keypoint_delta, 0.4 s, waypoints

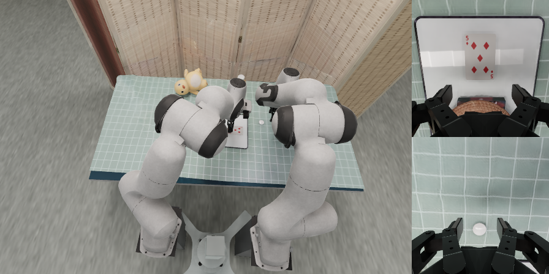R 382 1057 735, 1 100 0, -3 0 -100, 50. L 148 1073 683, 0 100 0, -8 0 -100, 85. Camera 1139, 2 87 49, 100 -2 0

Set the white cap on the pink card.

R466522502500499496500499505 L437494493500501506500500497
